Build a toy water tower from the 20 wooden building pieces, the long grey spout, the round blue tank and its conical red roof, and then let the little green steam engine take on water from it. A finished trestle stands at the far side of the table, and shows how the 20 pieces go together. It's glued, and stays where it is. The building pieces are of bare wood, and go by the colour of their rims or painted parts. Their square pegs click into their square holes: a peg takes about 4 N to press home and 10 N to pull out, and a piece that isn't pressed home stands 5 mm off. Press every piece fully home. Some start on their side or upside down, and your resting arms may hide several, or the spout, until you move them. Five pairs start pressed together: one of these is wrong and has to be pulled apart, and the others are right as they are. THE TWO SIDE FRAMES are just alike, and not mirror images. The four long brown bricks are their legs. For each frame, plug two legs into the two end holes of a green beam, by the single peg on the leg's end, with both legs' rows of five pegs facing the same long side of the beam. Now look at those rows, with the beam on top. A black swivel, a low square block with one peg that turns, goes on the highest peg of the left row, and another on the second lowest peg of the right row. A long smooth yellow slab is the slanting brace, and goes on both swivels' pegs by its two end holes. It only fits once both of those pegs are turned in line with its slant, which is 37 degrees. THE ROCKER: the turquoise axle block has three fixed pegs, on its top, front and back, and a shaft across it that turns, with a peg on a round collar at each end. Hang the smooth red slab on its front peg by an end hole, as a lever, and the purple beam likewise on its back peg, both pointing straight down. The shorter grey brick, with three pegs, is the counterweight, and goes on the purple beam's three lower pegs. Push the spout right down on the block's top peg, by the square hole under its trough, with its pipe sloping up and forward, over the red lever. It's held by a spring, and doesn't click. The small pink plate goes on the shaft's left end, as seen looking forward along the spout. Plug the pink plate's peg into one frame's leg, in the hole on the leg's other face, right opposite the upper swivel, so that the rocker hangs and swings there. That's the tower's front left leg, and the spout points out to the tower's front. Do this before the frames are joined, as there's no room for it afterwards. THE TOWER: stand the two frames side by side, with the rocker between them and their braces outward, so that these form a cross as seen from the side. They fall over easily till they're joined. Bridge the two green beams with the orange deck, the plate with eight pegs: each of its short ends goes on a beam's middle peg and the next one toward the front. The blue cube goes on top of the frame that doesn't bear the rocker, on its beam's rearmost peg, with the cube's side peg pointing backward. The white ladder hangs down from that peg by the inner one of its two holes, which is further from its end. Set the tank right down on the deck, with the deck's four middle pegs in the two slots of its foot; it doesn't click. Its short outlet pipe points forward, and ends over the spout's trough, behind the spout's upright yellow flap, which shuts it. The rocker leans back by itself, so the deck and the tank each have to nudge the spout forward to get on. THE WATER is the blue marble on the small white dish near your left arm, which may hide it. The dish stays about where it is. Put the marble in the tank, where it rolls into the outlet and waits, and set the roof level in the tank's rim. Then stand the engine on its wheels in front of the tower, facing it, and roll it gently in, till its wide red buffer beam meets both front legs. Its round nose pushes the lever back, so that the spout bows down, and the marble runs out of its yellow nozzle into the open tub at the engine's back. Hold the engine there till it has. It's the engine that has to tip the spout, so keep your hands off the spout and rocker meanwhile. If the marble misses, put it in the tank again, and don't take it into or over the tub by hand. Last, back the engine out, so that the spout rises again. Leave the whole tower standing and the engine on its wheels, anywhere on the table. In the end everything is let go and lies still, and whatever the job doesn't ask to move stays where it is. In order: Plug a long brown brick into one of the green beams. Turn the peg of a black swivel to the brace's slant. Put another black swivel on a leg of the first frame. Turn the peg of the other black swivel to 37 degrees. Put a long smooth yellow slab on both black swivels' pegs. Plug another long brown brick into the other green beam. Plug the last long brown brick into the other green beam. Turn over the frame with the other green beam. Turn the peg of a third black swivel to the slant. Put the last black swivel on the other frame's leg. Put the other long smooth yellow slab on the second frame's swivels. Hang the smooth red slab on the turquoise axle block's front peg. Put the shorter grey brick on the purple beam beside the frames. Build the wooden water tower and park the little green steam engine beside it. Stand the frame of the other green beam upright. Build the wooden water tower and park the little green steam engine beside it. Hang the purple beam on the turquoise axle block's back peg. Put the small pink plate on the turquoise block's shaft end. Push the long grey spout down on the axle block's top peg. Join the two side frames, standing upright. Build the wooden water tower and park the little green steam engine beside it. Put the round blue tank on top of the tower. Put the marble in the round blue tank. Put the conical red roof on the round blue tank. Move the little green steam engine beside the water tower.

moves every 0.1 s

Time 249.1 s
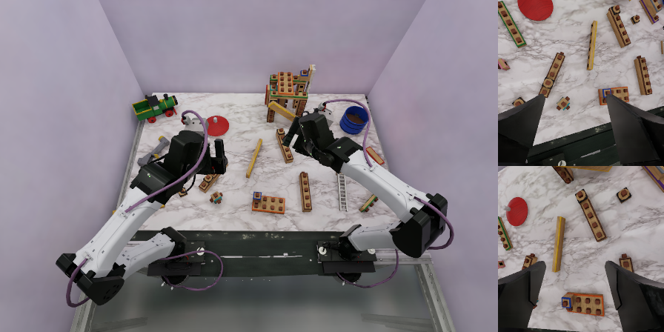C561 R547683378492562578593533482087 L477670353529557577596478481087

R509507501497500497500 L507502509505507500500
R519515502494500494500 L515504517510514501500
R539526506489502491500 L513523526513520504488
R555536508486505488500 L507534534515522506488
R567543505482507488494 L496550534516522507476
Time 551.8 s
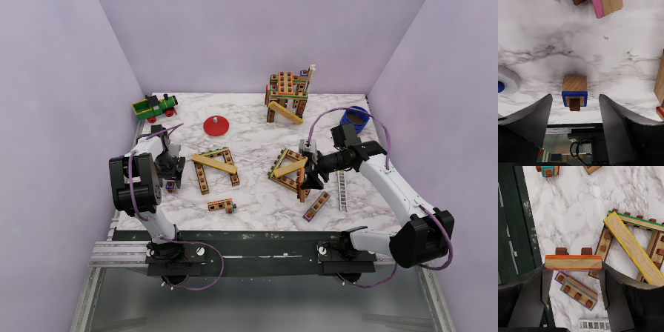C561 R550694349425565508520511597064 L429731356500600499600500494066

R466468515534493516490 L517456494503507493500
R457460502539490520490 L526437502512511491500
R456455484539487524490 L540423502522518487500
R457450476538486526490 L551417498527523484500
R465454473532487526490 L558421487528528482505
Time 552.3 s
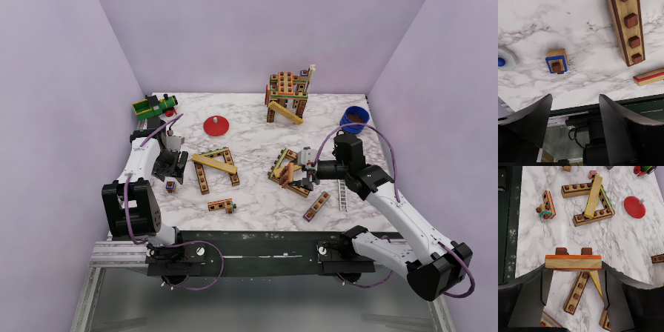C561 R536679344409538518506470595064 L438710354510598516598493480066

R472458472527488524490 L560426478528531482505
R481469476520491520490 L561427476532534481505
R486477479516493516490 L563427476536536481500
R491487486510496511490 L569427482544542479500
R494494492506498508490 L574427487550547479500
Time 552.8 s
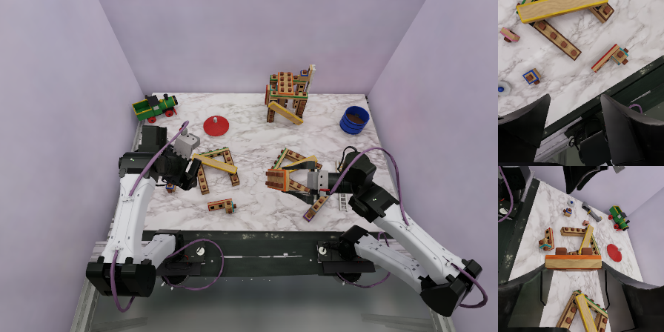C561 R529667333401513510501449586064 L458685343540580545581493441071

R497499499503500504490 L581435501553551478505
R498503502501502502490 L586445513553552478505
R499505503 L590460523550551479505
R499506504 L591467527548549479500
R499506504500503501490 L587474517545547479500
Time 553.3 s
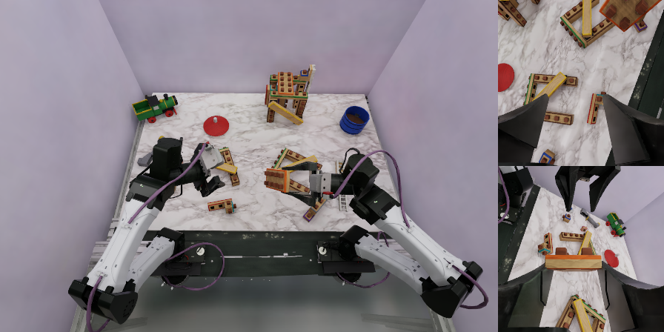C561 R529665331401510508501447585064 L486677344581542540537517409077

R499506505500503501490 L582476506544545478500
R500506504500503501490 L570480491539540479500
R500503505500503500490 L559483480534536480500
R500500504 L544482478528528483500
R500500503 L533485480521522487500
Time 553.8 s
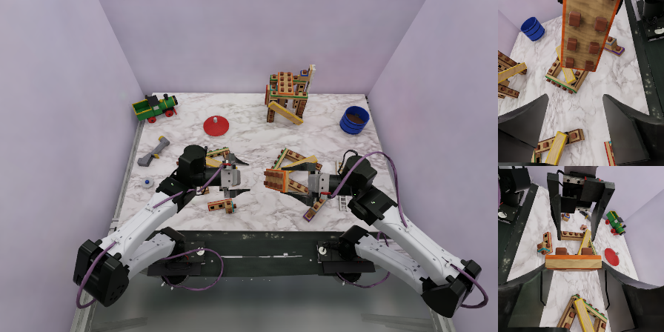C561 R529667332401510510503447585064 L507682341597519512504539408077

L521484487516515490500
L513483492512510493500
L508485495510507494500
L507488495508506496500
L506490495506506496500
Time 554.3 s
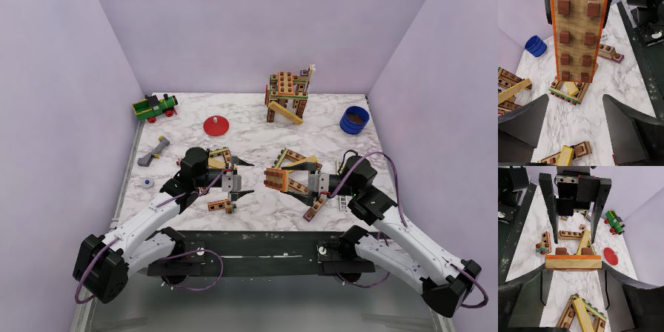C561 R529667333401510511504447585064 L510680340599514507500546411077

L506491494505506497500
L505493495504505497500
L504495497503503498500
L502497499
hold
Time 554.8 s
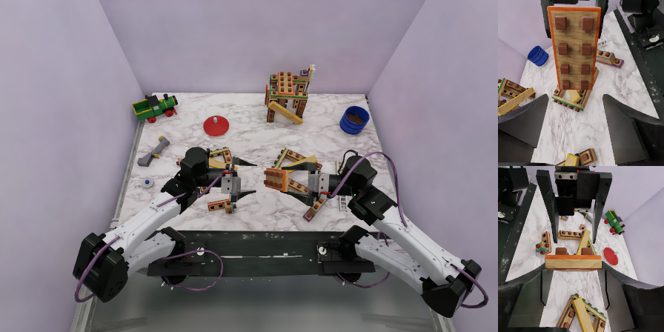C561 R529667333401510511504447585064 L511677339599510503497550413077

hold
L499502500
L499502500
L499502500
L499502500
L499502500
L499502500
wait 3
L510503506501499499500
L520506512504499497500
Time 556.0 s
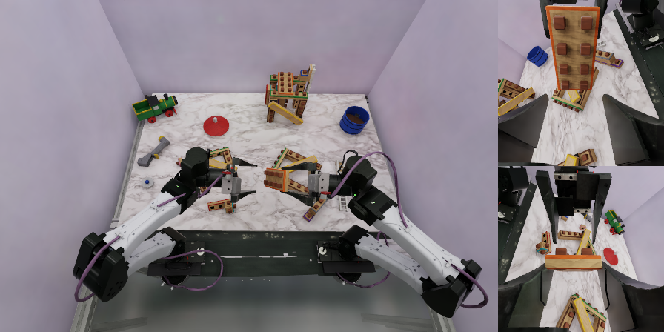C561 R529667333401510511504447585063 L512678339599511502496550414077

L525512512503499498500
L523515512501499499500
L514504510502498498500
L507495508503498497500
L503491506503498497500
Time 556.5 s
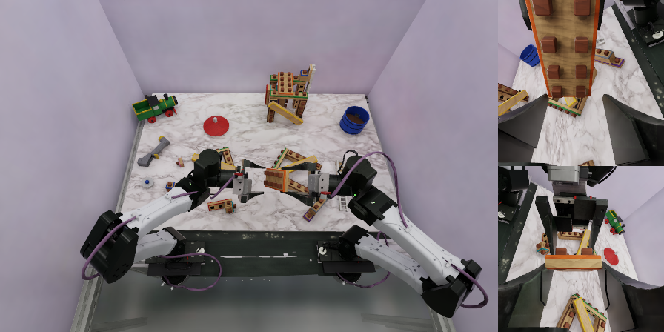C561 R529667333401510510503447585063 L519685341599512501495549413077

L502491505502499497500
L502493504501499497500
L502493504501499498500
L502495503
L501497503
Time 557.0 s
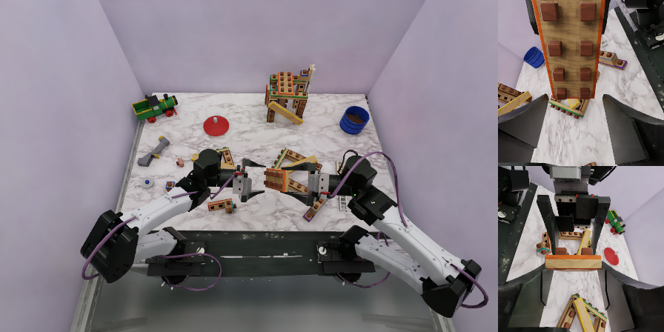C561 R529667333401510510503447585063 L519683341599510501496550414077

L501497502
L501497502
L501497501
L501497501
L501497501
L500496501
L501496500
L501496500
L500496500
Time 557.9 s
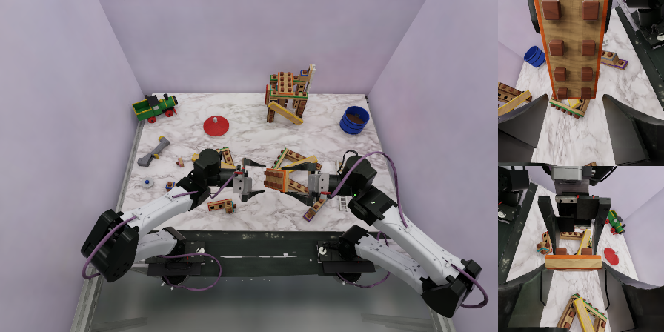C561 R529667333401510510503447585063 L519683342599510502497550414077

L500497500
hold
hold
L500500500500500500460
L500500499500500500460
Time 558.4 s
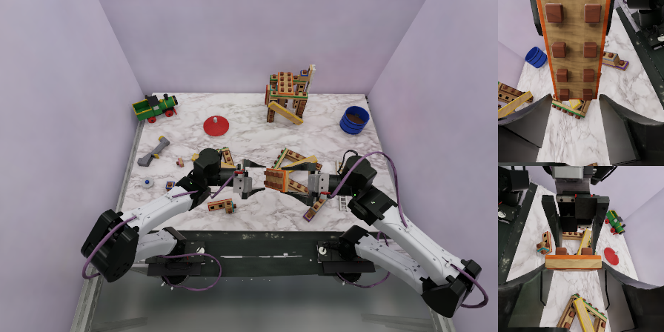C561 R529667333401510510503447585063 L519683342599510502497551414056

L500500499500500500460
L500500500500500500460
L500500500500500500460
L500500500500500500460
hold
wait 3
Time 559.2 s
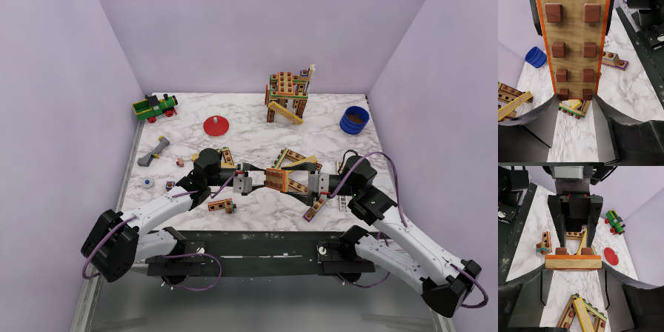C561 R529667333401510510503447585063 L519683342599510502497551414045

R500499500500500500525
R500499500500500500525
R500499500500500500524
hold
hold
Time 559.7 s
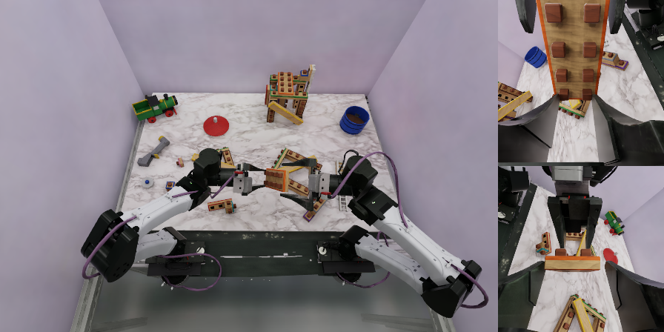C561 R529666332401510510503447584086 L519683342599510502497550414045

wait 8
R510502494497499498500
R520503487495497495500
R529508488491501491500
R535514491487504488500
R542524504477513482500
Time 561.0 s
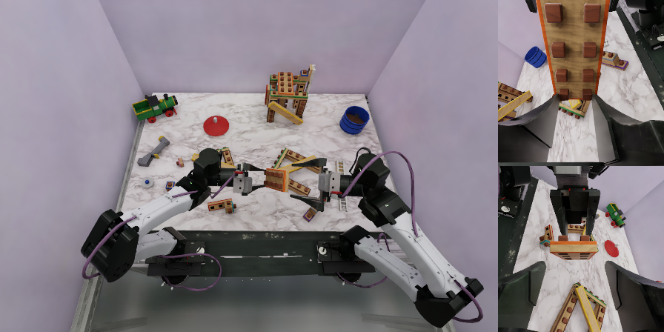C561 R537665332402516514504450587086 L519683342599510502497550414045

R549535516467521476500
R556536534458529472493
R560536543452533469493
R551540557452531466490
R541543562455527464495
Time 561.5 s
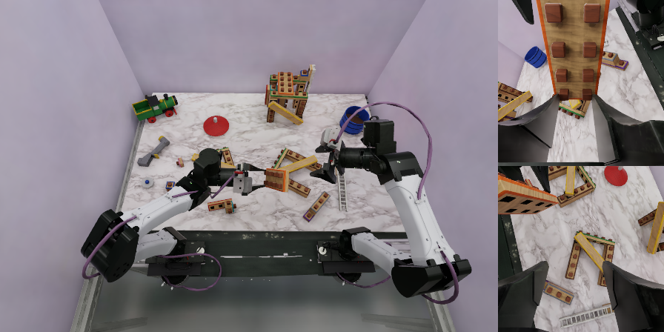C561 R556670353423555532530486594078 L519683342599510502497550414045

R526552561461520462492
R517555559467517461494
R509558551473514461491
R507559549478513460495
R504564543482511461492
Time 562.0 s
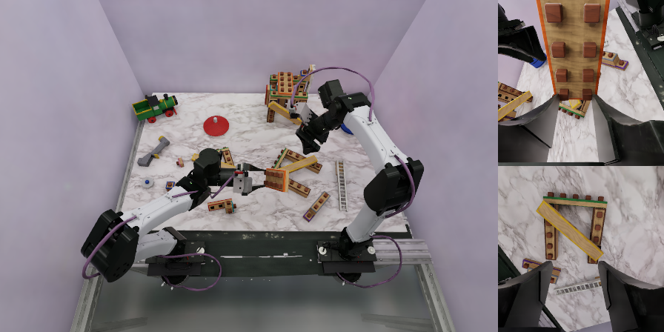C561 R557691381460590514543505590066 L519683342599510502497550414045

R503567538484509462495
R502562527487507467495
R501554520490505471500
R503539509493504478500
R502527504495503483500
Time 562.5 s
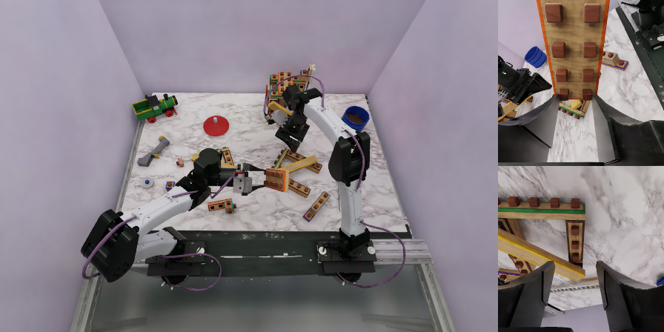C561 R554715395492600503547501588061 L519683342599510502497550414045

R504514497497502489500
R505506494497502492500
R506502492497502494500
R505502491497502495500
R504502492497501496500
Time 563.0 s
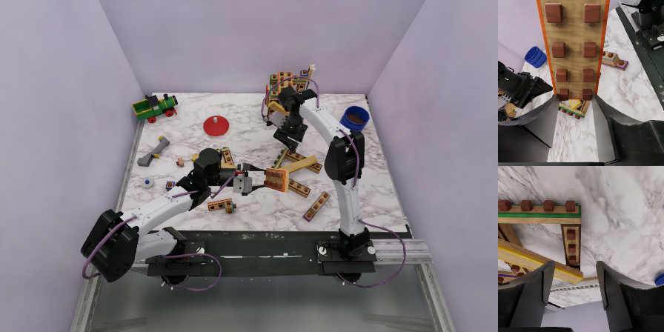C561 R554716396496600503548499588061 L519683342599510502497550414045

R504503491497501496500
R503503492497501496500
R502504493497501497500
R502503495498500498500
R501504497
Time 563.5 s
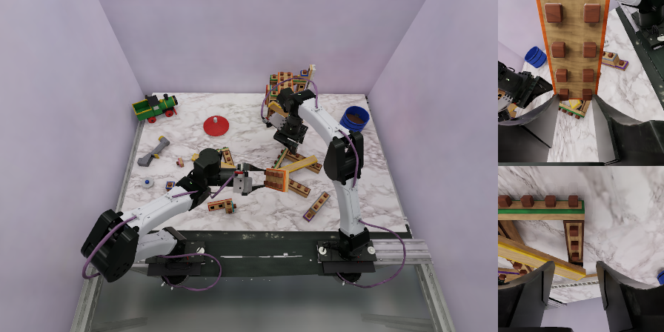C561 R555716394499600501549499587061 L519683342599510502497550414045

R501503498
R501503498
R501503499
hold
hold
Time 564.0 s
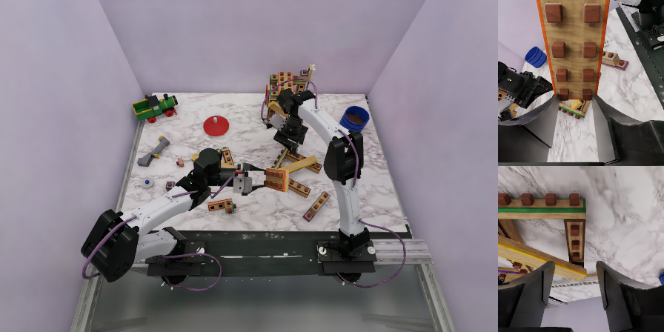C561 R555717393500600500549500587061 L519683342599510502497550414045

hold
R498510505502500501500
R496520508503500502500
R496528508503500502500
R495528509504500502500
R495526510504500502500
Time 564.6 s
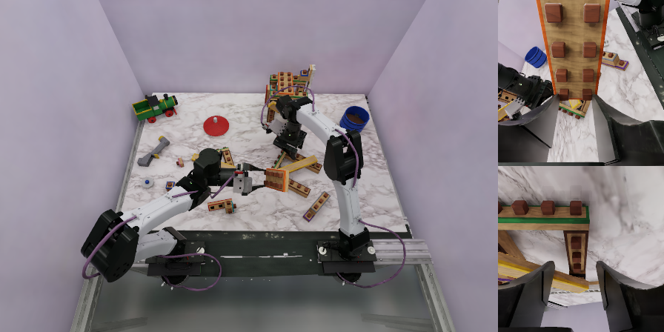C561 R555725393501600499549501587061 L519683342599510502497550414045

R495525510504500502500
R496523509503500502500
R497522507
R497518505502500501500
R498515505
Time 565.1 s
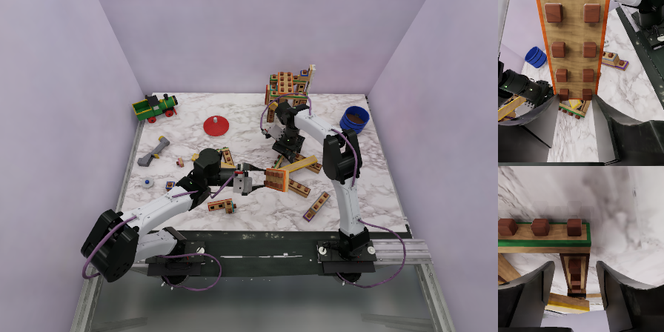C561 R555733393501600499549500587061 L519683342599510502497550414045

R497509505
R497505505
R497502505
R497502505
R498501504
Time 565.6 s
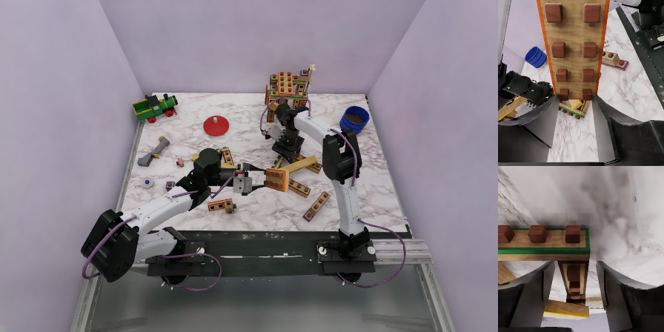C561 R555735393500600500549500587061 L519683342599510502497550414045

R498501503
R499501502
hold
hold
R500501500499500499460
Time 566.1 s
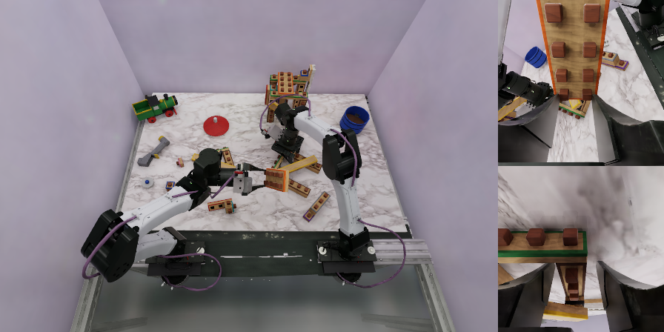C561 R555735394500600501549499587056 L519683342599510502497550414045

R500500500499500499460
R500500500499500500460
R499498500500500500470
R499498500500500500470
R500498500500500500470
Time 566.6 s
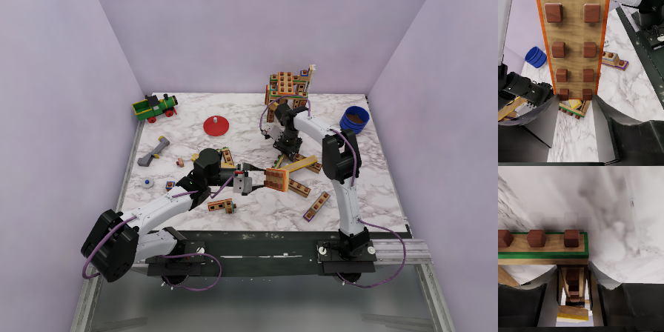C561 R555735394500600501549499587031 L519683342599510502497550414045

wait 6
R499488501501502500490 L488512503488488507490
R499477502502504500490 L475523505475476515490
R490460500509507502490 L456517499470465517490
R482447495516509504490 L441507491469459517490
R475435486524509507490 L427500483473457514490
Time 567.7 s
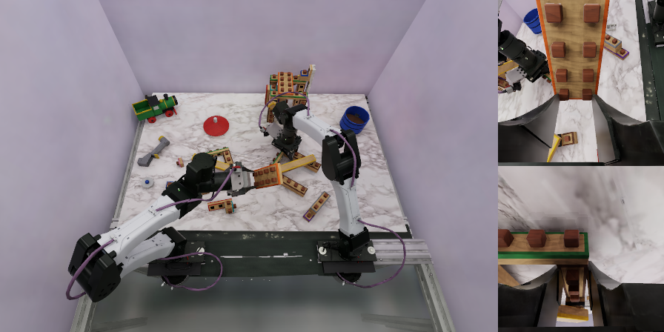C561 R552731393501600505553495584031 L509682340594523527518533407045

R469422482532509509490 L419501478475456512490
R461413494541506512490 L416513482477457511490
R455413508547504513490 L416523487477459511490
R452417518549503514490 L420530504478459511490
R453420522548504514490 L424530518479458510490
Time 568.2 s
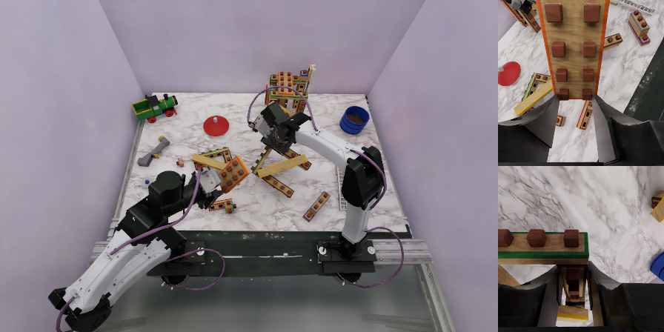C561 R536705387492589545554466577031 L481678335571534562559519422045

R455417522547505516490 L426535533478457509490
R458408521547507518490 L428535539477458507490
R462399515547509522490 L429534537478462504490
R465390509546510525490 L432531530479466500490
R471385501544512530490 L440523519484472497490
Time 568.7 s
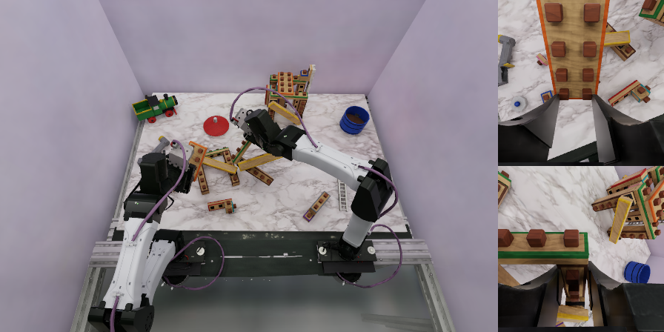C561 R518683387482561577559444558031 L451691350523560577594508466045

R475381495543513534490 L448516511488477495490
R481379487540515541490 L462510506492484495490
R485378481538516547490 L470507503494488496490
R487390474533516555490 L483504501496494497490
R489401469529514561490 L491501500498498498490
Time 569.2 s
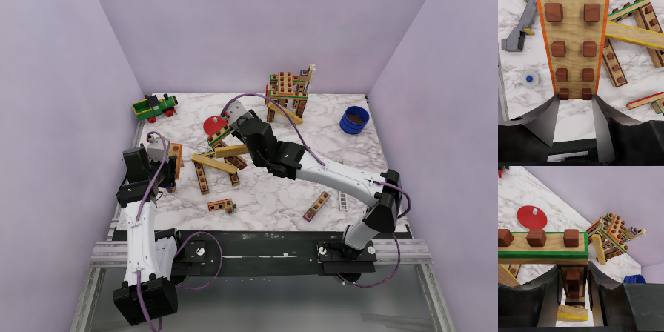C561 R505656378474522594580450534031 L436696353507567574599501490045

R488438472522510560490 L498499499
R488467478516506557490
R492502491511503550490 L501499499
R496523500508502545490
R501537504506500540490
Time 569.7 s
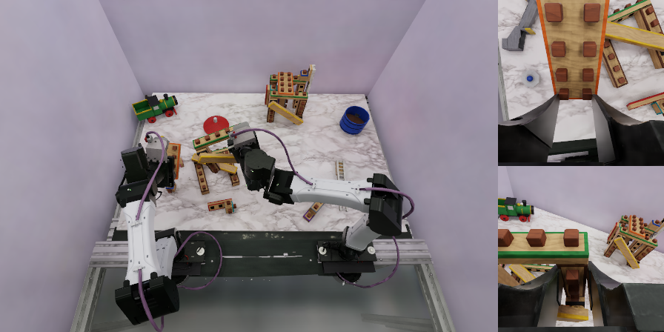C561 R498665371472502596594480528031 L435696353507567574599500490045

R505547505505499536490
R513543503505498532490
R518532501506497532490
R520518502506498530490
R520510502506498528490
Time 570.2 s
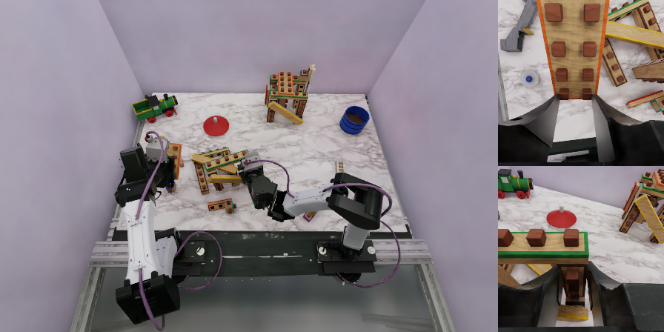C561 R503698369470504595595488530031 L435696353509567573599500488045

R513502503506499524490
R507499504505499519490
R503496504504499513490
R504497503503499508490
R507499502502499504490
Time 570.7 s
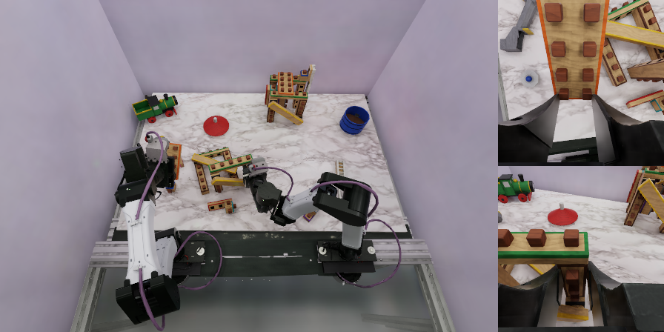C561 R505703369470500595595497530031 L435696353509567573599500488045

R508502502501499502490
R507501502
R507501502
R507500502
R507500502
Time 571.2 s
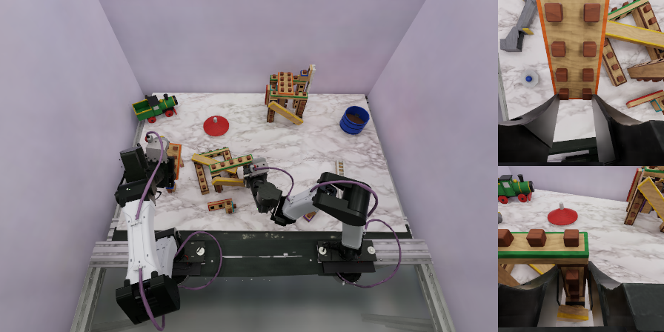C561 R505704369470500595595498530031 L435696353509567573599500488045

R506500502
R506500502
R505499502
R504499502
R504499502
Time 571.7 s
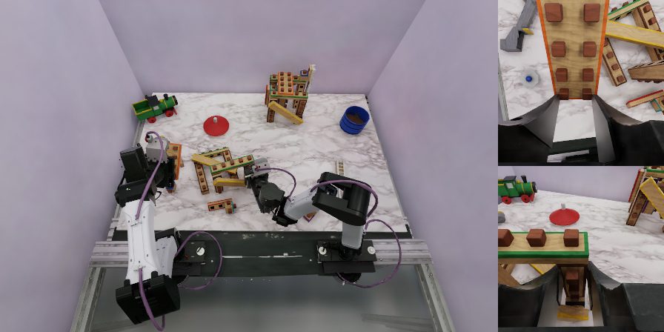C561 R506704369468499595595499532031 L435696353509567573599500488045

R504499502
R504499502
R504499502
R503499502
R502499502
R502499501
R502499501
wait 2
L505498498494495495490
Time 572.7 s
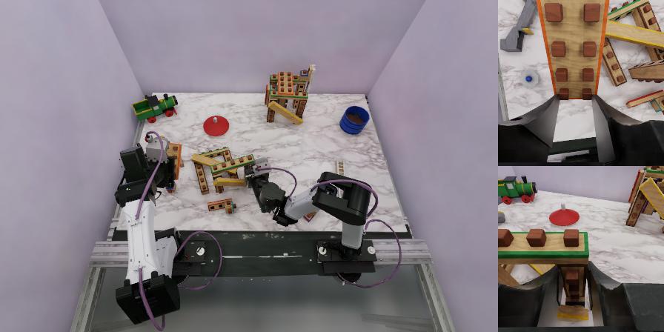C561 R506704369468499595595499532031 L435696353509568573599500488045

L510496495487490490490
L521485501481486486490
L530478505477485484490
L542470513474484485490
L549468517472482487490
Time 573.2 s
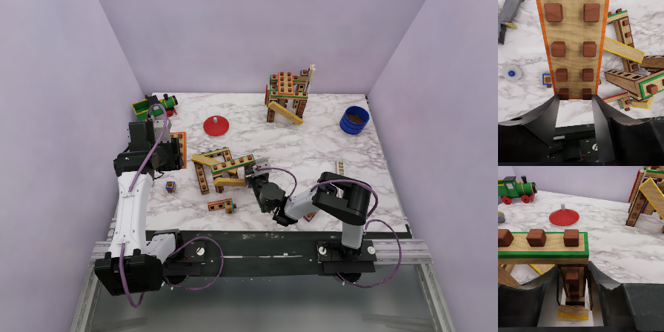C561 R506704369468499595595499532031 L446684360513579561599484500045

L557473517472481491490
L560479514472480495490
L562488506474479499490
L563493502475479503490
L565501496479481507490
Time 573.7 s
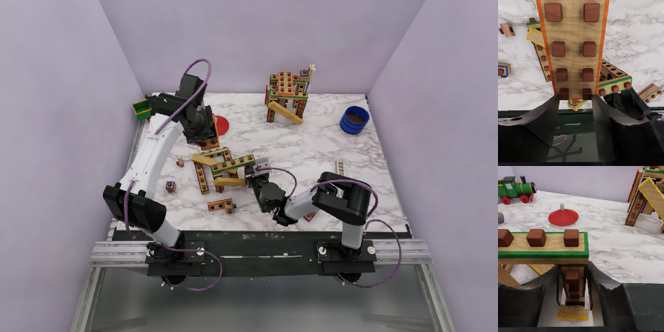C561 R506704369468499595595499532031 L475673373513590541596479517045

L566505493483483509490
L559513486487487510490
L551516482490490511490
L524521477490492512490
L503523475490493513490
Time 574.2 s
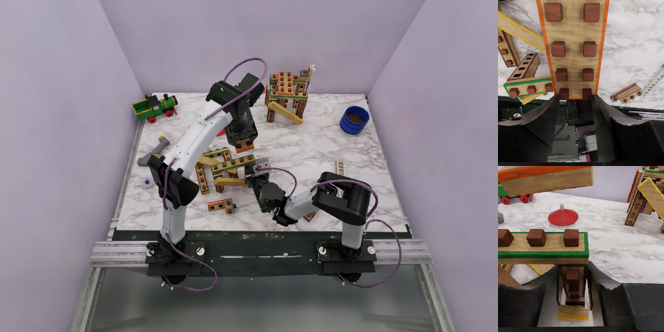C561 R506704369468499595595499532031 L502676371506595531596486526045

L485523475490494513490
L477522477491496513490
L479517480492498511490
L482509483495499508490
L485501486498499506490
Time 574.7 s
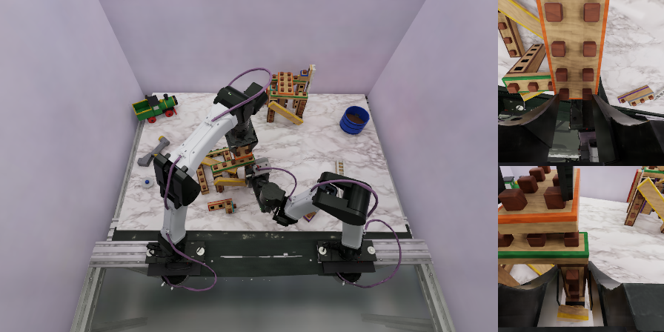C561 R507704369469499595595499531031 L500682368498597524595495530045

L486500486498499506490
L487499487499499506490
L487498487499499505490
L487498489499499505490
L490498491499500504490
